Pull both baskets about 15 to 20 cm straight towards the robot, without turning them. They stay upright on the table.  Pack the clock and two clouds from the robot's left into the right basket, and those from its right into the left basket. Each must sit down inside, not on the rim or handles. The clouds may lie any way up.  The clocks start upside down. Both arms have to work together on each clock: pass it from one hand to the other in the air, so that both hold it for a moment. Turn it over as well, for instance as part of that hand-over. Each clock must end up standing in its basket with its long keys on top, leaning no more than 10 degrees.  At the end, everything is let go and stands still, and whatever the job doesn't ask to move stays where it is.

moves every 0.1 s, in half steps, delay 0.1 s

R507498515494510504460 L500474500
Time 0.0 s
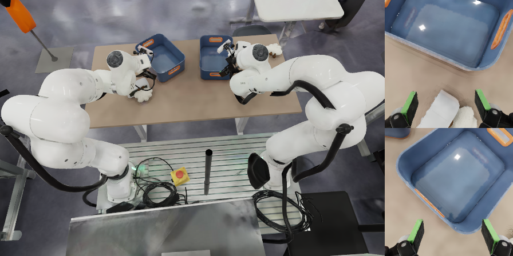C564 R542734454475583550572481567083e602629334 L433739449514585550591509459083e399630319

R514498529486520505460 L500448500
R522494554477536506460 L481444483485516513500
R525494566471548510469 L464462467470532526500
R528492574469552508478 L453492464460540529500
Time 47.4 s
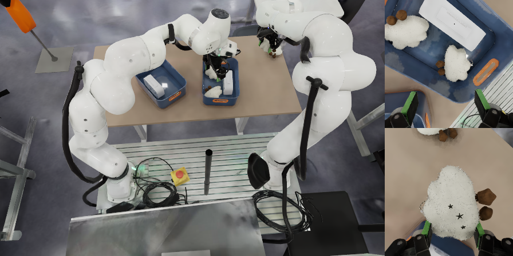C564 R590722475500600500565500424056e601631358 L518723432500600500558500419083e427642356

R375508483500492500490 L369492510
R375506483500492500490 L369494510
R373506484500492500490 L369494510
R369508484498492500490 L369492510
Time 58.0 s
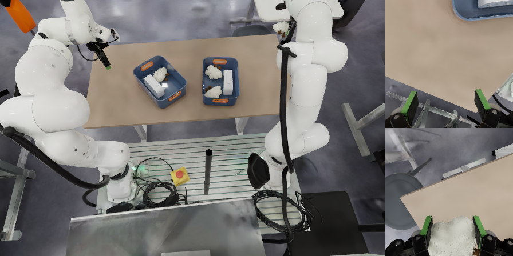C564 R631722508500600499472499404059e601649391 L385714444500600500558500419083e397630325

R403504461502486500490
R385504449502484500490
R374508442502482500490
R374508442500482500490
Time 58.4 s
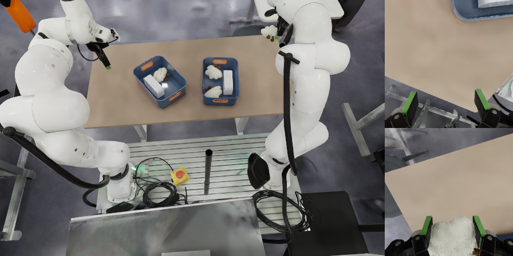C564 R610723500500600500483499401059e597643382 L385714444500600500558500419083e397630325

R378508445500482500490
R376506447500482498490
R374506444502482500490
R376508445502482500490
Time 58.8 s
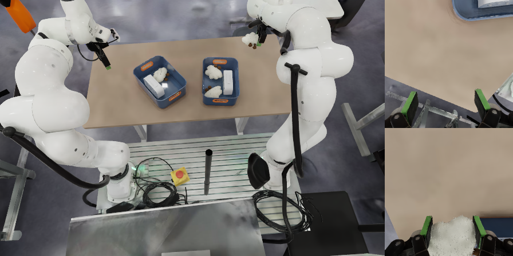C564 R583724489500600499497499400059e593637372 L385714444500600500558500419083e397630325

R378508445502482500490
R376506447500482500490
R374506446500482500490
R376508447500482500490
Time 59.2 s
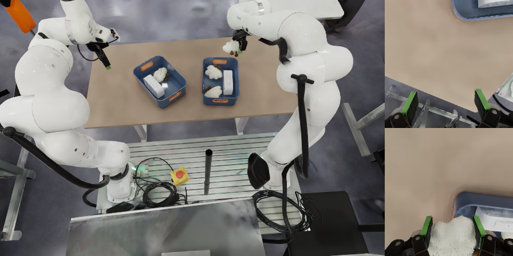C564 R556725477500600499511499401059e590635365 L385714444500600500558500419083e397630325

R378508447502482500490
R376506447502482500490
R376504448500482500490
R373506450500482500490
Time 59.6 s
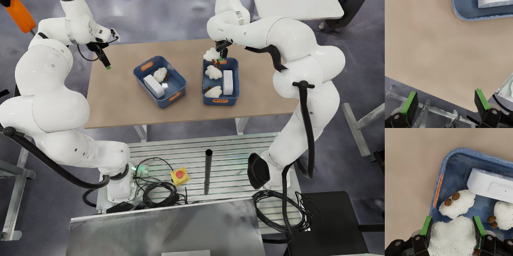C564 R529726466500600500525500403059e585635363 L385714444500600500558500419083e397630325

R373508452500482500490
R373508450500482500490
R375506450500482500490
R375506450498482500490
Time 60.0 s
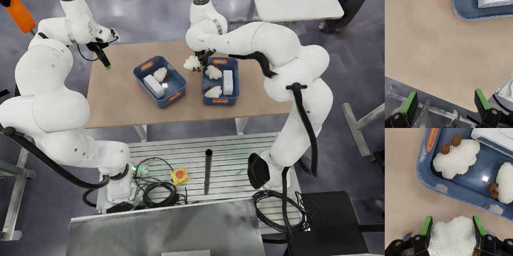C564 R502728455500600500538500408059e577638365 L385714444500600500558500419083e397630325

R379506453500482498490
R383504455500484498490
R414502467500488500490
R443500480498492500490
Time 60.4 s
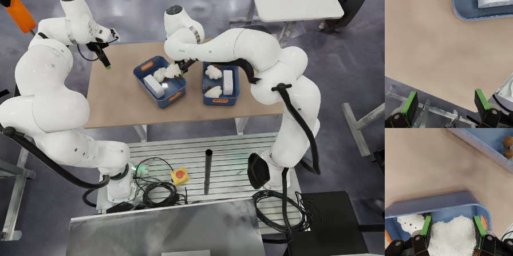C564 R477729445500600500550500413059e567643367 L385714444500600500558500419083e397630325

R482498497
R492498499
R500500500
hold
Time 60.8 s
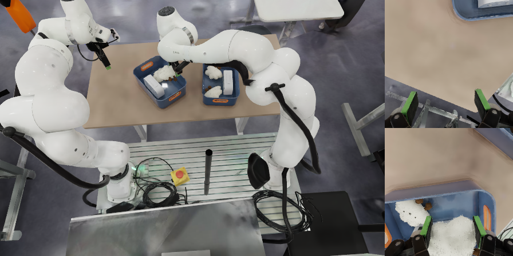C564 R472729443500600500552499415059e564646368 L385714444500600500558500419083e397630325

hold
R500528500
R498554500
R496588502
R496600502
R498590500
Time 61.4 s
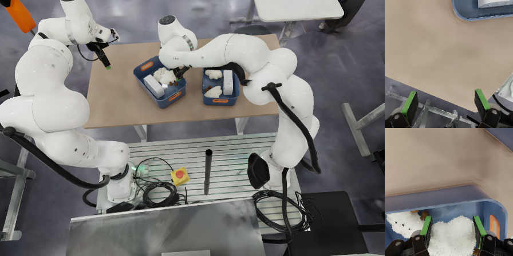C564 R472742443501600499552499415059e562648370 L385714444500600500558500419083e397630325

R498574500
R498546498
R498532498
R498514498500498502514
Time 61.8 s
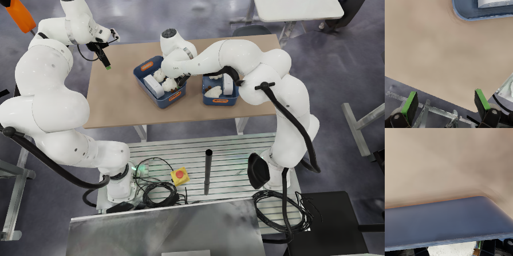C564 R472756444501600500552499415059e559651372 L385714444500600500558500419083e397630325

R498504500500498502513
R500498500500500502513
R500498498500500500508
R500476498
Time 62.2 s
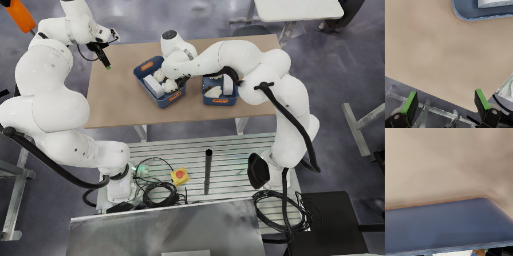C564 R472757444500600500552500415072e559651372 L385714444500600500558500419083e397630325

R500456498
R502416498
R504396498
R508380495500500500510
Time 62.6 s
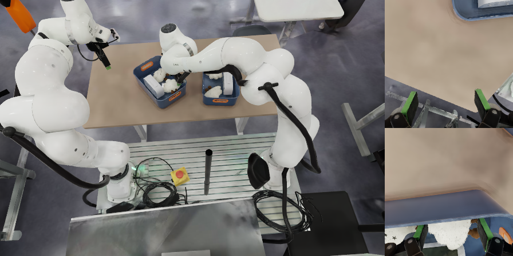C564 R472745443500600500553500415072e562648370 L385714444500600500558500419083e397630325

R513378491500500500510
R540392471500500498508
R564408453
R579430440
